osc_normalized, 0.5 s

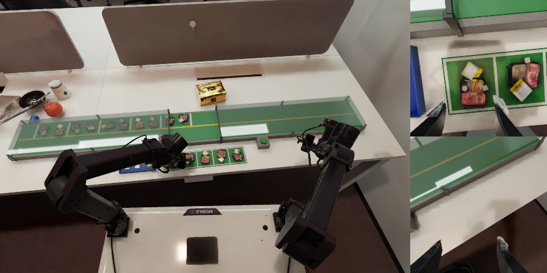R 225 -434 167, 57 -28 -77, -44 -90 0, 57. L 238 120 43, 36 -1 -93, -3 -100 -1, 56. Camera -166 0 866, 54 -2 -84, -3 -100 1

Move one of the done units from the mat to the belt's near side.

[0.000, 0.000, 0.000, 0.000, 0.000, 0.000, -0.31, 0.000, -0.002, 0.001, -0.001, 0.004, 0.000, -0.26]
